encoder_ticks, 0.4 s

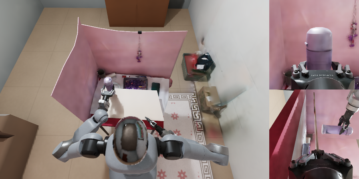R joints -78 20 -31 110 -61 -13 48, 279 -109 74, 66 75 3, -8 3 100, 5. L joints 80 -42 -16 -138 -49 21 -42, 504 206 267, 99 -8 -15, -8 -100 0, 69. Camera -84 -18 1294, 47 1 -88, 2 -100 0
1164,2279,1690,3297,1352,1903,2595,5,2953,1573,1861,476,1487,2292,1568,69

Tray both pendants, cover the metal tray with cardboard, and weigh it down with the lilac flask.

1222,2271,1726,3302,1398,1964,2536,0,2953,1573,1861,476,1487,2292,1568,28
